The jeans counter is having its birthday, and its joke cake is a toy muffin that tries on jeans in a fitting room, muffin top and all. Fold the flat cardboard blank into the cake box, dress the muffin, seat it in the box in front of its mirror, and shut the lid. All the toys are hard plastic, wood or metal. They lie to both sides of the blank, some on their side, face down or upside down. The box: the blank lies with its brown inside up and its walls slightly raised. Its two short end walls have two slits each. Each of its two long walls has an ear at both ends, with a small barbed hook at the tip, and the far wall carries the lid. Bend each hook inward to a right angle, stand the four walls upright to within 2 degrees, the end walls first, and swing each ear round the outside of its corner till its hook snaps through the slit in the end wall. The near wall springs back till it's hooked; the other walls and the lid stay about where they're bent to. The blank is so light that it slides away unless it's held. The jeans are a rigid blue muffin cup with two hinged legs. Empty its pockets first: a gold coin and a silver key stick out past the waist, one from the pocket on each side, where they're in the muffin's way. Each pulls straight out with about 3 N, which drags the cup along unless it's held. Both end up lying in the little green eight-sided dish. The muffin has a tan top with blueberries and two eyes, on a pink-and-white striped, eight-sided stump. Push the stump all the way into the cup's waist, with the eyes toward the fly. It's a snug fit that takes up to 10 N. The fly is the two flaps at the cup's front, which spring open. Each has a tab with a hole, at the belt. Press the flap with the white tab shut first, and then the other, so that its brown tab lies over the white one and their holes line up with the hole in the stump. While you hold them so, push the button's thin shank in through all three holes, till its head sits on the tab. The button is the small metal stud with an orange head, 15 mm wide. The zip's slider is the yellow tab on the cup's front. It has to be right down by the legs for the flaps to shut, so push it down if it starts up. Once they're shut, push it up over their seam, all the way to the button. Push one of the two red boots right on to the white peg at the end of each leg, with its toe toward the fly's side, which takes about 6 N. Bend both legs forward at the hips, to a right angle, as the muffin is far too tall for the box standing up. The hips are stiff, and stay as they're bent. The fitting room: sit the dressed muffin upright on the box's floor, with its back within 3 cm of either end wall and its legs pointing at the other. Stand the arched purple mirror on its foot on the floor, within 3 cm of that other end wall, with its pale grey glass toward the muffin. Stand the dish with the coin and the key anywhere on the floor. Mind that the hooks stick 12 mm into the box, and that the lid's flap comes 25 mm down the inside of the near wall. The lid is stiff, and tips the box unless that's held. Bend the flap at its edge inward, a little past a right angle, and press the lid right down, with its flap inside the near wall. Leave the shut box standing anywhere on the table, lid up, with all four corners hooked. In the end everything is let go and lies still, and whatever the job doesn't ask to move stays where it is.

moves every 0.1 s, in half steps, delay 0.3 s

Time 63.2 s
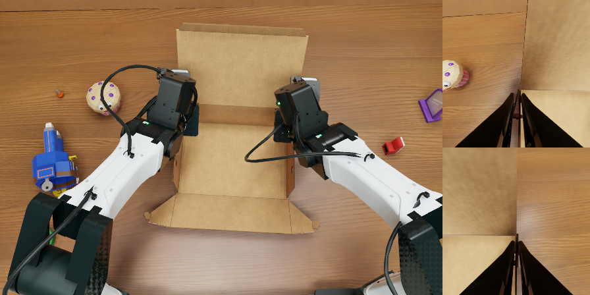C570 R542701337503579561600500495005 L479701342502579562600501494009

L500504497
R500500500500500500526 L500504497
R500500500500500500526 L500504497499500502505
R496492505503502502514 L500504497
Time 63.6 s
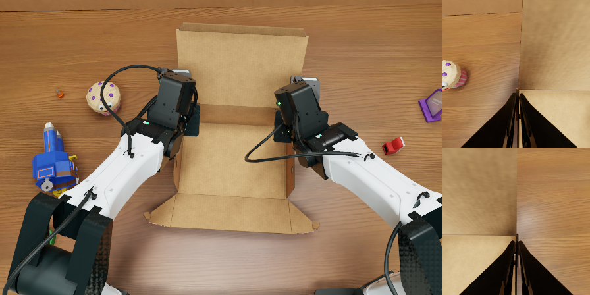C570 R542701337503579561600500495005 L480701342504579561600500494005

R493482512506502505500 L500504497
R496482512506502505500 L500504497
R496482512506502505500 L500504497
R494458511506502505500 L497504498
